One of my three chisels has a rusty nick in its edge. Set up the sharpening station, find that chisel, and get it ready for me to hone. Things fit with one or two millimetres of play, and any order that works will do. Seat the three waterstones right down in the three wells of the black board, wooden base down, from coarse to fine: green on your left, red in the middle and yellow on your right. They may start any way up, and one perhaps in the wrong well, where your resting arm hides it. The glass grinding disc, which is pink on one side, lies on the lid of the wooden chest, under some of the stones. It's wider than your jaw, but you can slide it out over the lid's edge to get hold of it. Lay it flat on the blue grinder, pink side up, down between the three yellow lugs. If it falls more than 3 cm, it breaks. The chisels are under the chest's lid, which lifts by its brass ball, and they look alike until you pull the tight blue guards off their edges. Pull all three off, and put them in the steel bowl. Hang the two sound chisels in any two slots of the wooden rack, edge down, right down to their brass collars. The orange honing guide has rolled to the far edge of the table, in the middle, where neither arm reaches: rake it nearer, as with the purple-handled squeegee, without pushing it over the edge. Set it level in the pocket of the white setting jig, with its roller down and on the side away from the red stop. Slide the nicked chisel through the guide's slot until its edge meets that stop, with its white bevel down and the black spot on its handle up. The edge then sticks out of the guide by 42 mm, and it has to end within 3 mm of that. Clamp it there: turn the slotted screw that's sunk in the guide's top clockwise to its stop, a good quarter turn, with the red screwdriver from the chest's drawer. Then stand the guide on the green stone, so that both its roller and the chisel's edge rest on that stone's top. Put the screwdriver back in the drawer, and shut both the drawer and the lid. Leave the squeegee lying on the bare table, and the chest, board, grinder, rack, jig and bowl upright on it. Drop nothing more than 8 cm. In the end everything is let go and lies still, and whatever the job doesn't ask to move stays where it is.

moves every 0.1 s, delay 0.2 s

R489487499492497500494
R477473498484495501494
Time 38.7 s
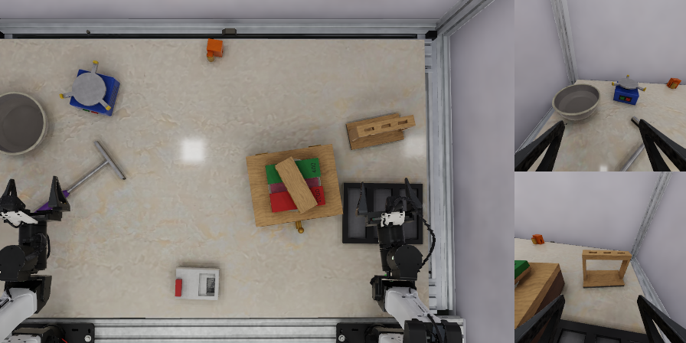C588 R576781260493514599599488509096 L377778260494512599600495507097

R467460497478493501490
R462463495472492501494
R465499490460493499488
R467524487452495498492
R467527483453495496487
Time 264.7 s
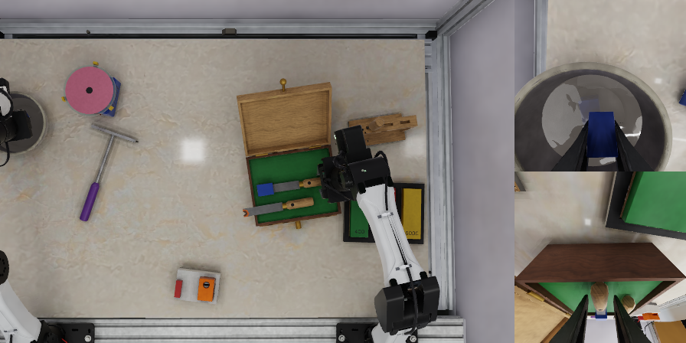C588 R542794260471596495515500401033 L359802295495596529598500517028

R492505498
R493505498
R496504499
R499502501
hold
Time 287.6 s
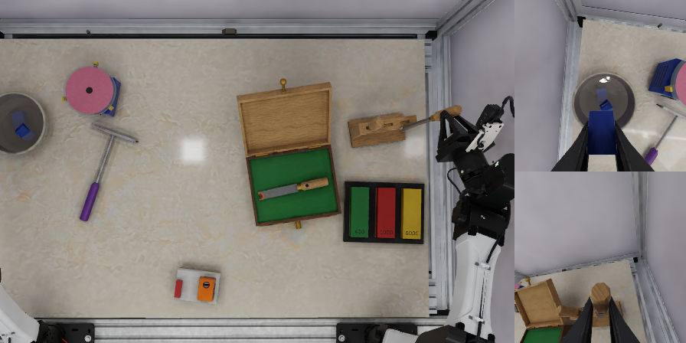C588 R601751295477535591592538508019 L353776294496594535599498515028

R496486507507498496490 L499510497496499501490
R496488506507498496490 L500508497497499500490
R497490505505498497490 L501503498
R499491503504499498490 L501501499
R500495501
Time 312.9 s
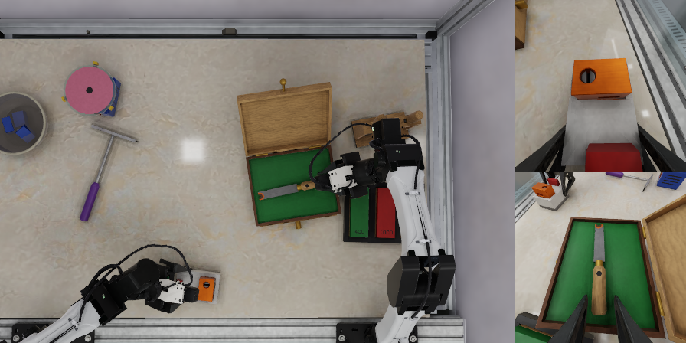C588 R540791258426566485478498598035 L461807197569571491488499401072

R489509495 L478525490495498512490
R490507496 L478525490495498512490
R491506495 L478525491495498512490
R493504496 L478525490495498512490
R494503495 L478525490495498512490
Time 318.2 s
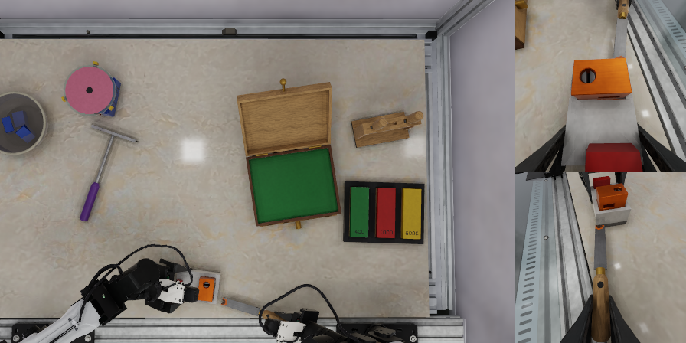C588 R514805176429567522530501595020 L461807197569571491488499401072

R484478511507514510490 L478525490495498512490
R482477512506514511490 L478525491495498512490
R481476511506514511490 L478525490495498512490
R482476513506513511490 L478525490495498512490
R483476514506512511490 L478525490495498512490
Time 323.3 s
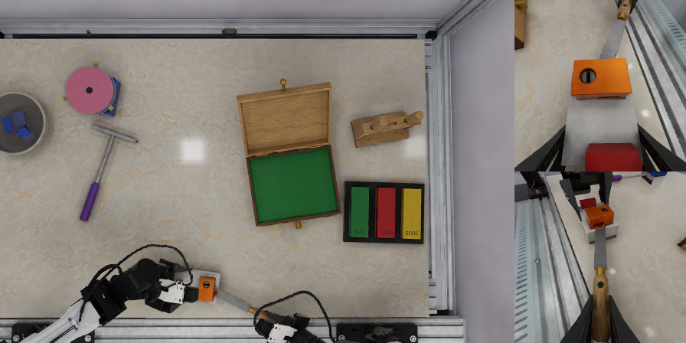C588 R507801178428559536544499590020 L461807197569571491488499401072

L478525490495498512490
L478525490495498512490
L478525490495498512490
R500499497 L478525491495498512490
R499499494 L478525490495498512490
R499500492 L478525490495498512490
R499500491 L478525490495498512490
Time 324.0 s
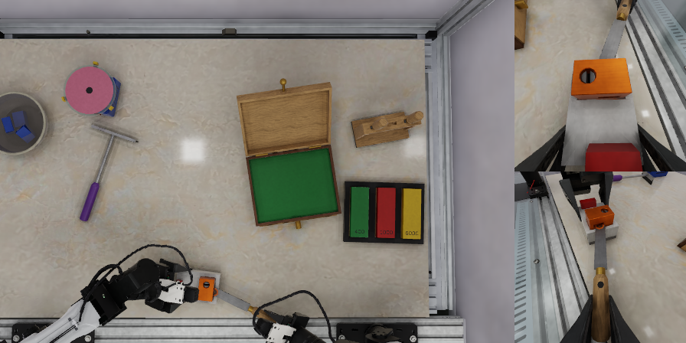C588 R507801178428559536543499590020 L461807197569571491488499401072

R499500490 L478525490495498512490
R499499492 L478525490495498512490
R499499493 L478525490495498512490
R498499497499497501490 L478525491495498512490
R498498500499494501490 L478525490495498512490
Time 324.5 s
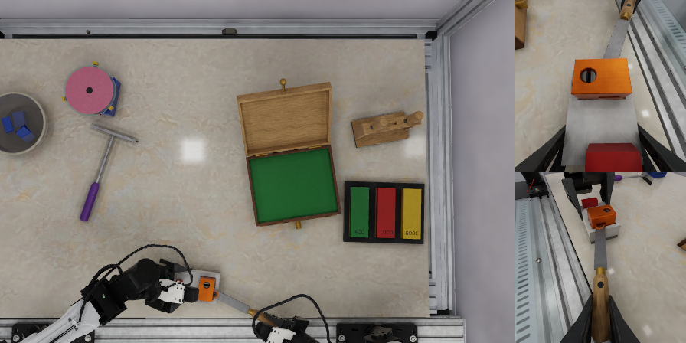C588 R507801176429559537545497589020 L461807197569571491488499401072

R498498500499494501490 L478525490495498512490
R498498500500492501490 L478525490495498512490
R499499500500491501490 L478525491495498512490
R500500501500491501490 L478525490495498512490
R500500501500490502490 L478524491495498512490
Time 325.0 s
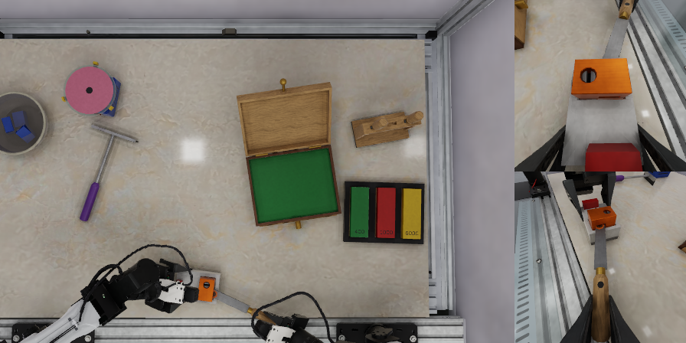C588 R506801178428560534541498591020 L461807197569571491488499401072

R499500501500490502490 L478525491495498512490
R499499501500490502490 L478525490495498512490
R498499502500489502490 L478525490495498512490
R498499502500489502490 L478525490495498512490
R498499502500489502490 L479525490495498512490
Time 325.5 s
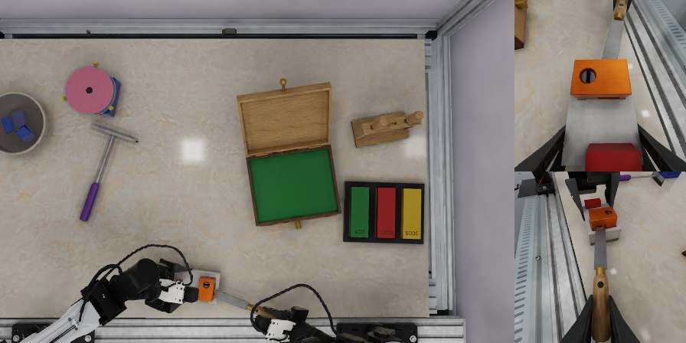C588 R506800180425560528534498594020 L461807197569571491488499401072

R498500502500489502490 L478525490495498512490
R497500502500490502490 L478525491495498512490
R496500502500490502490 L478525490495498512490
R495500502500490502490 L479524490495498512490
R495500503500490502490 L478525490495498512490
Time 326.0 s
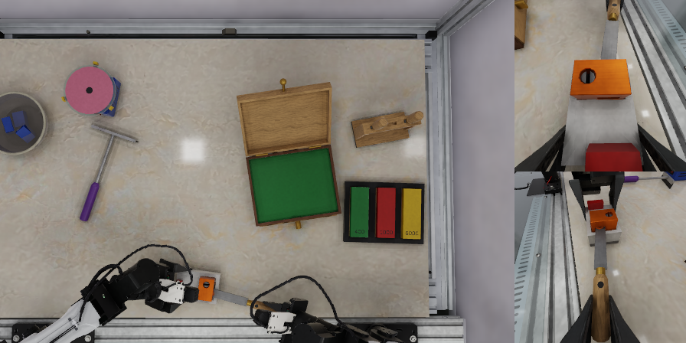C588 R506800183423560521525499597020 L461807197569571491488499401072

R494499503500489501490 L478525490495498512490
R495499501501491501490 L478525491495498512490
R495499500500492501490 L478525490495498512490
R495500501500493501490 L478525490495498512490
R494500502500492501490 L478525490495498512490
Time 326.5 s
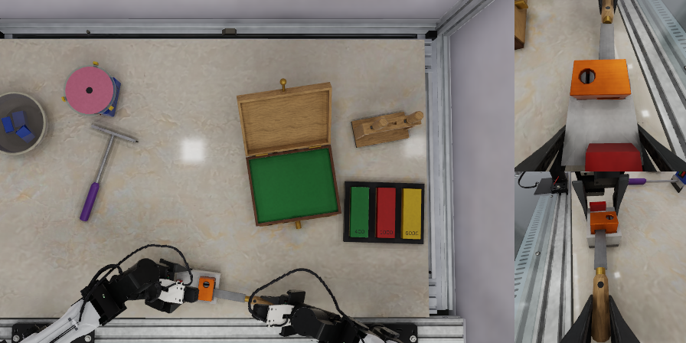C588 R505800186421560515518499598020 L461807197569571491488499401072

R492500502500493501490 L478525490495498512490
R491500501500493501490 L478525490495498512490
R491500500500495501490 L478525490495498512490
R491500499500496501490 L478525490495498512490
R491499498 L478525490495498512490
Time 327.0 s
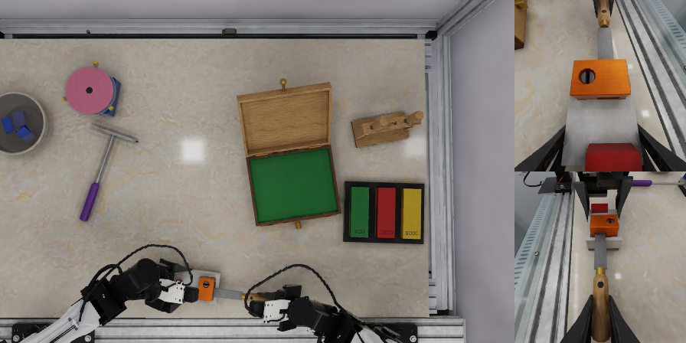C588 R503800188420560510512499599020 L461807197569571491488499401072

R490499498 L478525490495498512490
R491499497 L478525490495498512490
R490499499500500501490 L478525491495498512490
R490499499 L478525490495498512490
R488499499 L478525490495498512490
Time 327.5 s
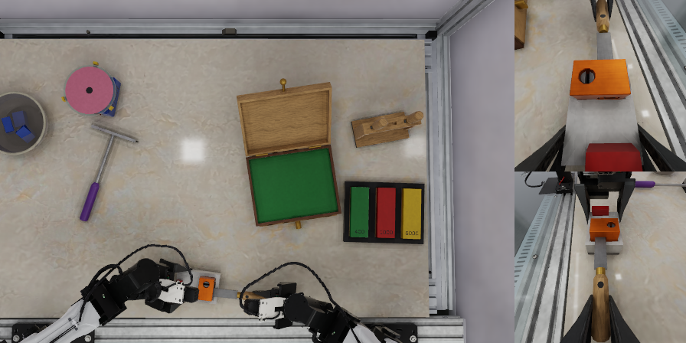C588 R501800189420560509510500599020 L461807197569571491488499401072

R487499499500501502490 L478525490495498512490
R487499499 L478525490495498512490
R487499499 L478525490495498512490
R487498499 L478525490495498512490
R487498499 L478525491495498512490
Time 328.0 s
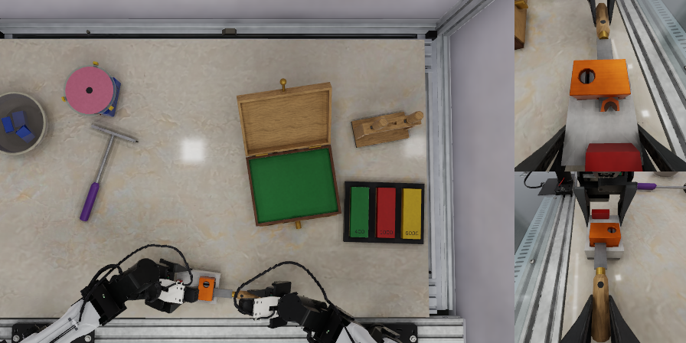C588 R497800189420560509510499599020 L461807197569571491488499401072

R487498499 L478525490495498512490
R487498499 L478525490495498512490
R489498499 L478525491495498512490
R489499499 L478525490495498512490
R489499499 L478525490495498512490
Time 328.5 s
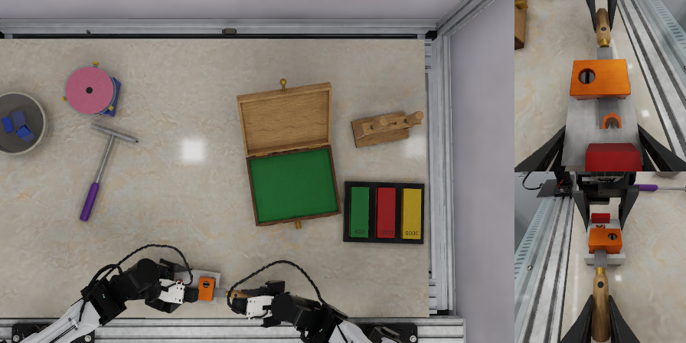C588 R493800190420560509510499599020 L461807197569571491488499401072

R488499499 L478525490495498512490
R489498499 L478525491495498512490
R492499499 L478525490495498512490
R494499499 L478525490495498512490
R495499498 L478525490495498512490
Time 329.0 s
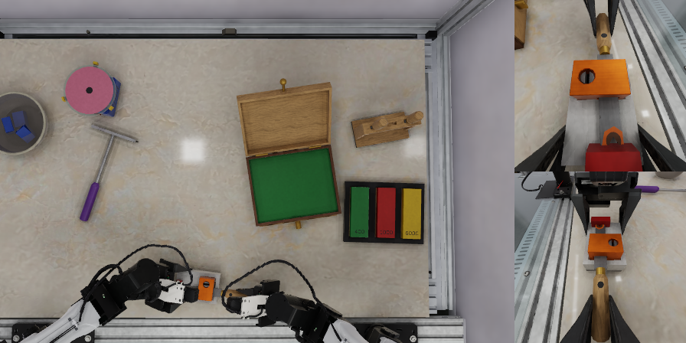C588 R491800190420560508510499600020 L461807197569571491488499401072

R495499498 L478525490495498512490
R495499498 L478525491495498512490
R495499498 L478525490495498512490
R500500500500500500490 L478525490495498512490
L478525490495498512490
L478525490495498512490
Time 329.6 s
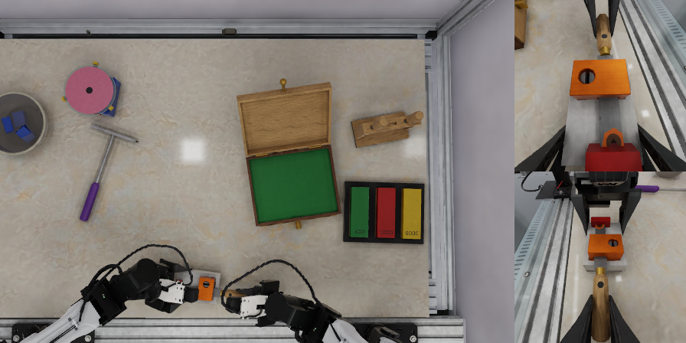C588 R491801190420560508510500599020 L461807197569571491488499401072

L478525490495498512490
R501500500500500500518 L484518493496499509490
R502500499500500500518 L489512495497499506490
R511488499500501500517 L493508497498500504490
R521477498 L497504499499500502490
R527470498 L499501500500500501490
R531476503497507496500 L498502499500500501524
R534492507492512490500 L498502499500500501524
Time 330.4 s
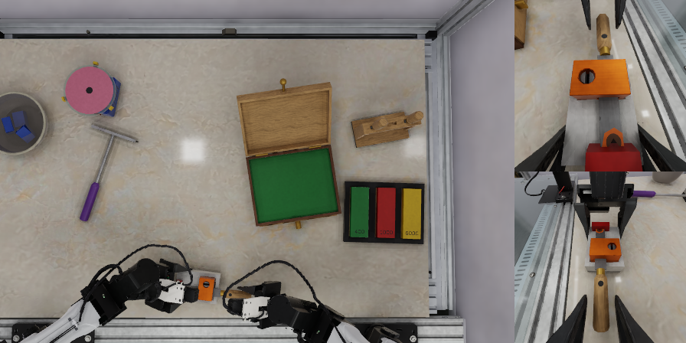C588 R493792191417555511512497599036 L461807197569571491488499401072

R533505511488517485500 L489493501500500501523
R532505517487522485500 L482483503
R531505520487525487500 L475473504
R532507520488527488500 L472465505501500498500
R532510521488528489500 L479475499
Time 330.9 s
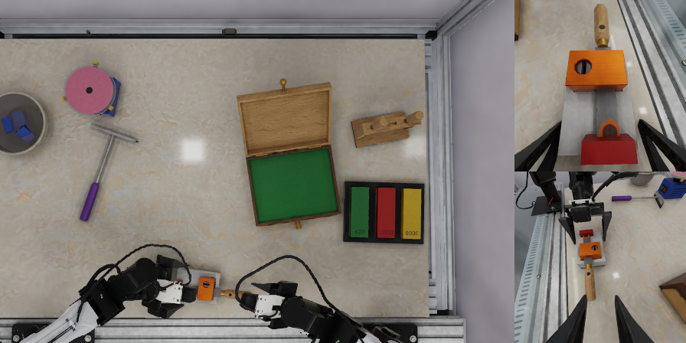C588 R501785196425562521529502596036 L457805198567573492489499401095

R531510522489528489500 L487488494498503499500
R531509523490529490500 L495496492497504499500
R530508524491529491500 L499497494498503498500
R531510524492529491500 L501495497499502497500
R531512524492529491500 L502494498499502496500
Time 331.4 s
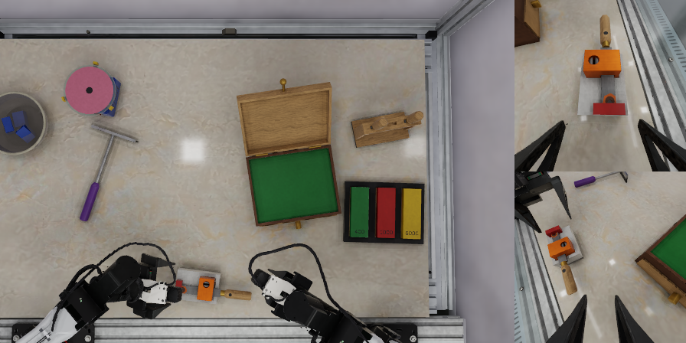C588 R509786205440571536557507582036 L451800198566574493490499401095

R532513524493530491500 L502494499500502497500
R532513524493530492500 L502495499500501497500
R532513524494530492500 L502496499
R532514524495530492500 L502496500
R531515522497529493500 L501498501
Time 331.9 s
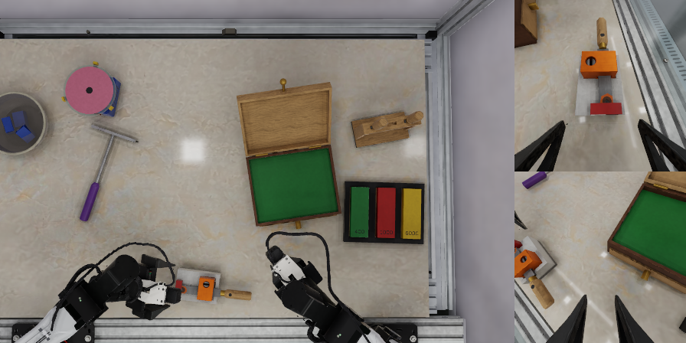C588 R517788215459578547581507559036 L452799197568573491488498401095

R529516520498527493500
R527515517499523494500
R523512514499520495500
R520510512500517496500
R517507510500514497500
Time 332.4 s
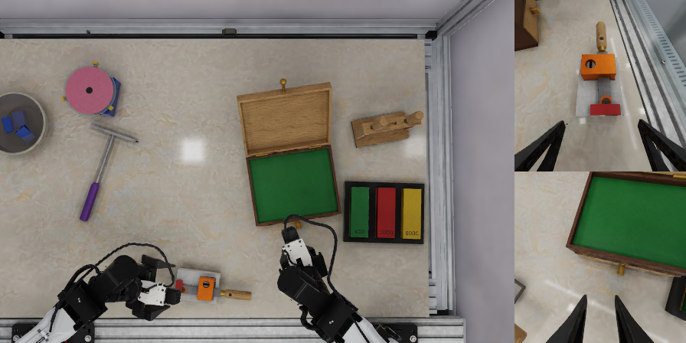C588 R524793222478581554594503534036 L452798197568572490488498401095

R515507509500512496500
R515506508500511497500
R514506508500511497500
R514507507500511497500
R512505506501509497500
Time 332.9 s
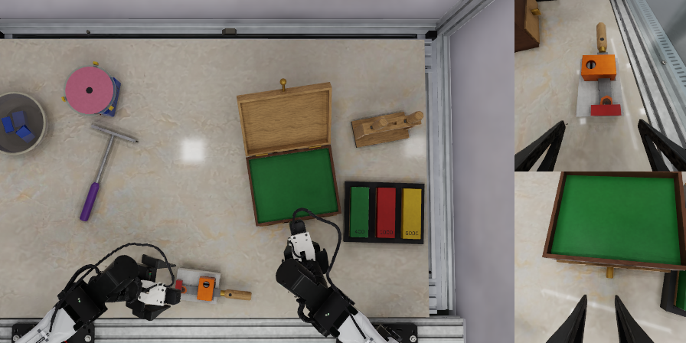C588 R527795225486582556597501523036 L452798197569572491488499401095

R510504504501506497500
R508502503501505498500
R508501502501504498500
R507501502501504498500
R507501502500503498500
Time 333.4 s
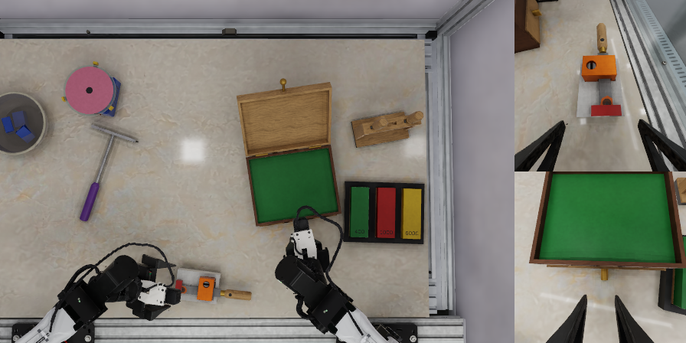C588 R529796226489582556598500519036 L452798197569572491488499401095

R506502501500503498500
R505502500
R503502499
R502501498
R501501498
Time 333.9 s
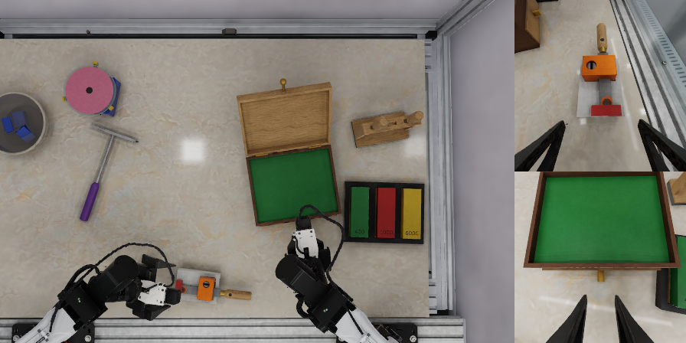C588 R530796227492581557599499516036 L452798197569572491488499401095

R501501498
hold
hold
hold
hold
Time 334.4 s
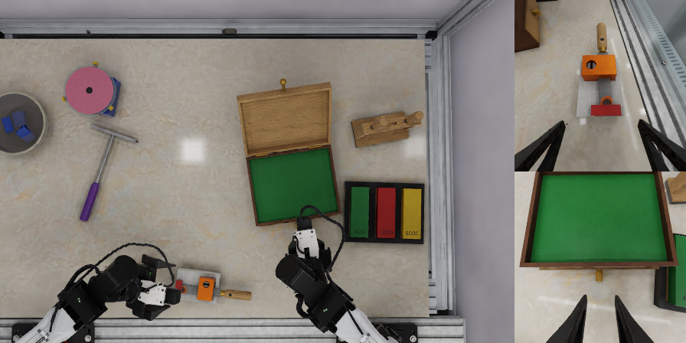C588 R531796227493582557599498515036 L452798197569572491488499401095

R498508506
R496515511
R495519514
R494513512501498502500
R493509511502497503500
R493508510502497504500
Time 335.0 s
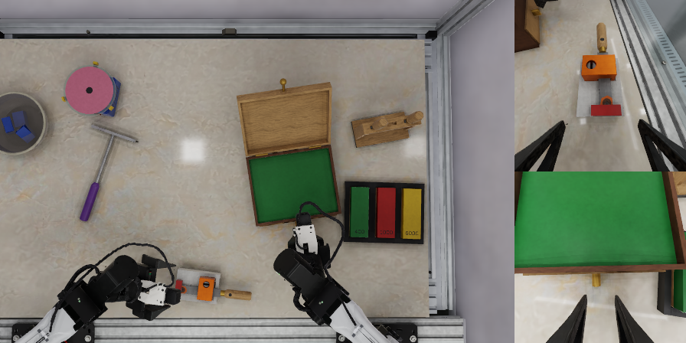C588 R531802229496583555599496513036 L452798197569572491488499401095

R494511509501497503500
R495513506500497502500
R495511505500497502500
R495511504500497502500
R496511504500497502500
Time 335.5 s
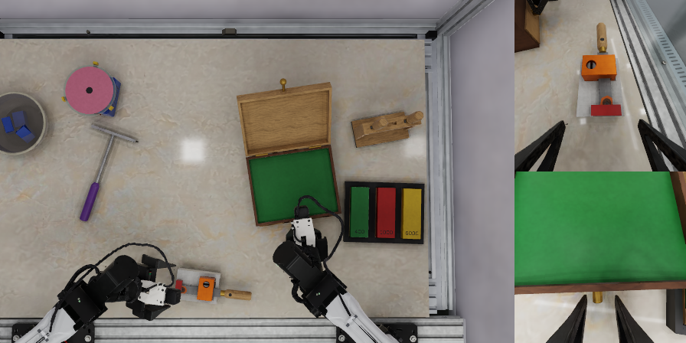C588 R530804233495582557599496513036 L452798197569572491488499401095

R496510503500497503500
R497507502500497503500
R497506500500497502500
R497504499500497502500
R498504499500497502500
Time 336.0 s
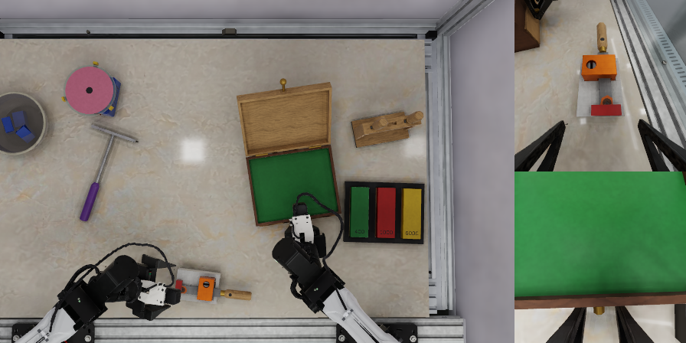C588 R529806234495582557599497514036 L452798197569572491488499401095

R498504499500497502500
R498504499500497502500
R498503499
R498502499
hold
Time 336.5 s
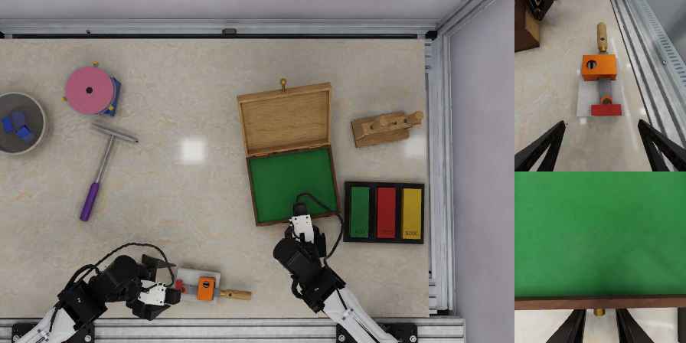C588 R529807234493582557599498515036 L452798198569572491488499401095

hold
hold
hold
hold
R501500500499501500463
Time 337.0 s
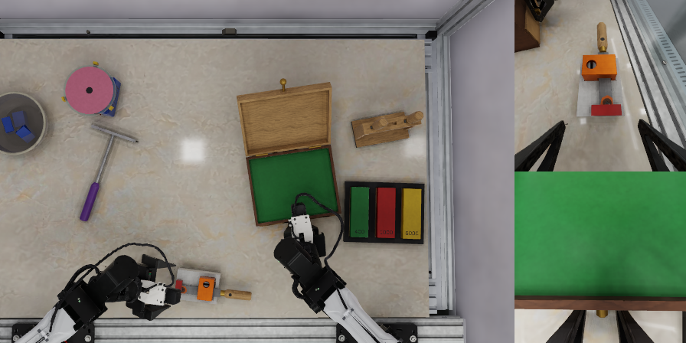C588 R528807234491582557599499517036 L452798198569572491488499401095

R501500500499501500463
R501500500499501500478
R500500499499500500487
R500500499499500500487
R500500499499500500487
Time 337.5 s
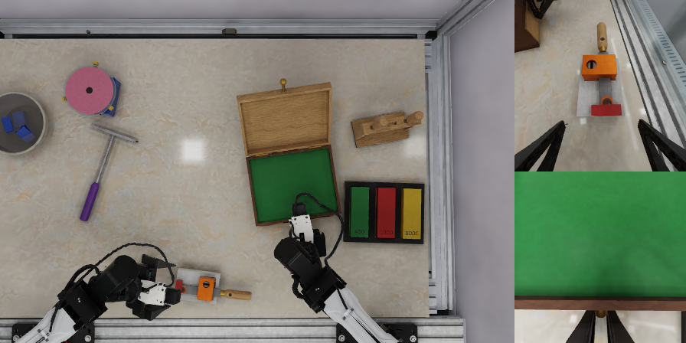C588 R529807234492582557599499516013 L452798198569572491488499401095

R501501493
R503501487
R505501473
R509502460
R509502464
R509502464498502498490
R508502468498502497490
R508502466498502497490
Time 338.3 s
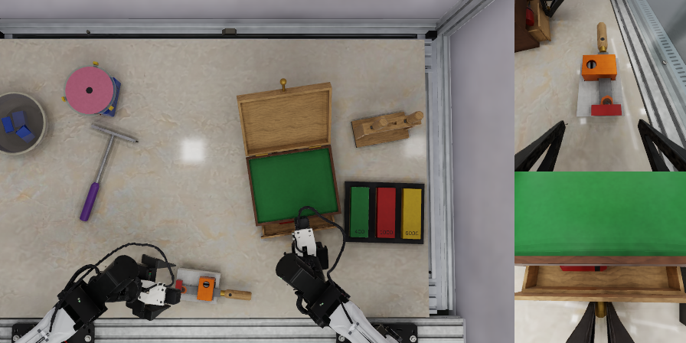C588 R530807225490581558599500516013 L452798198569572491488499401095

R508502468498502497490
R508502473498501498490
R507502477
R506502480
R506502482
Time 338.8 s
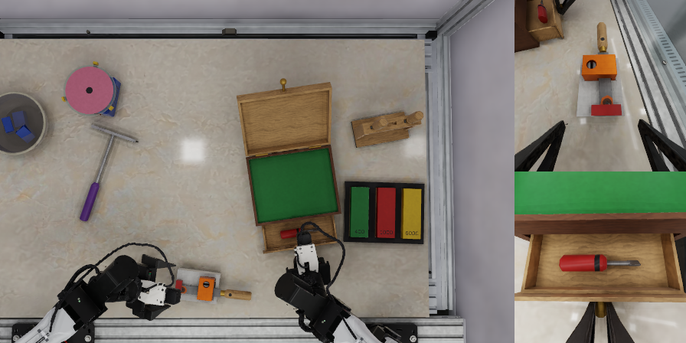C588 R531807216491581558599500516013 L452798198569572491488499401095

R506502483
R506503483
R506503483
R506503486
R505502489
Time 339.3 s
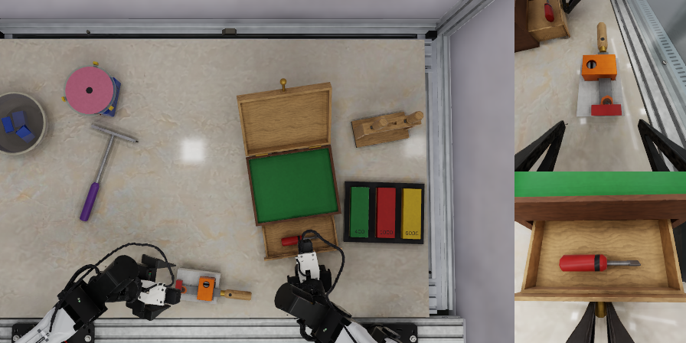C588 R532807212491581558599500516013 L452798198569572491488499401095

R505502492
R505502492
R504502492
R504502492
R504502493
